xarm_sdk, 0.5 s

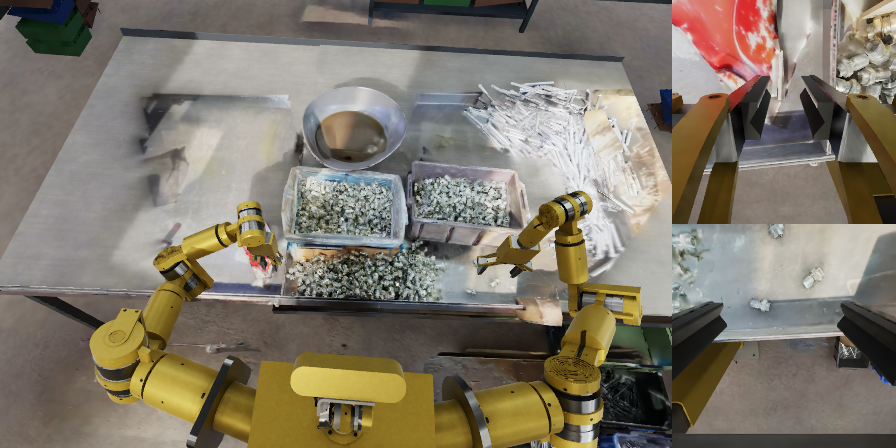R 430 -467 128, 0 1 -100, -2 -100 -1, 91. L 429 272 56, 1 -1 -100, -8 -100 1, 27. Camera -91 15 1313, 49 3 -87, 8 -100 1
right.set_servo_cartesian([430.1, -467.0, 128.4, -179.5, 0.2, -1.2])
right.set_gripper_position(850)
left.set_servo_cartesian([429.1, 272.2, 55.6, 179.5, -0.4, -4.3])
left.set_gripper_position(249)

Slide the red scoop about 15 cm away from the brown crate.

right.set_servo_cartesian([430.1, -467.0, 128.4, -179.5, 0.1, -1.2])
left.set_servo_cartesian([437.9, 276.2, 39.4, 179.8, 0.1, -5.1])
left.set_gripper_position(254)
